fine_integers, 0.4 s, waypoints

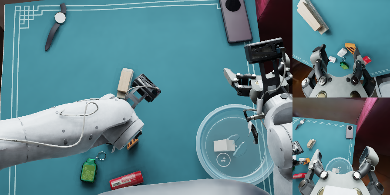R 461 -251 284, 82 10 -56, 14 -99 3, 121. L 391 46 79, 20 -5 -98, -72 -68 -11, 79. Camera 185 6 1092, 25 -2 -97, -7 -100 0
46105,-25051,28394,-27301,-2215,-14604,12060,39076,4566,7855,-28319,12419,-3254,7941

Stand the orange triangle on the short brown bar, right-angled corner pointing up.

46105,-25051,28394,-27301,-2215,-14604,12060,36502,4199,7367,-24731,16997,-146,8007
